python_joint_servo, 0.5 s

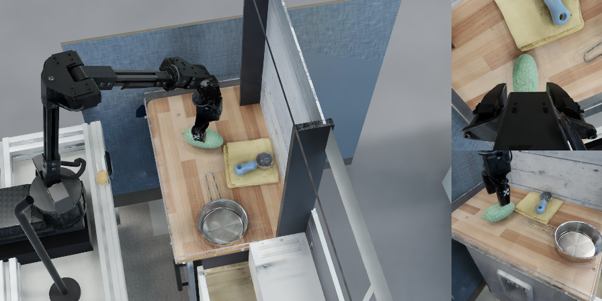R joints 17 12 19 2 56 44, 304 97 75, -1 0 -100, -48 -88 0, 50. Camera 177 -655 1198, 12 52 -85, 98 -22 0
arm.servo_j([0.304, 0.209, 0.329, 0.033, 0.975, 0.772])
arm.gripper.move(0.050)

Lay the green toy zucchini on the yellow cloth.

arm.servo_j([0.317, 0.203, 0.339, 0.032, 0.959, 0.778])
arm.gripper.move(0.052)
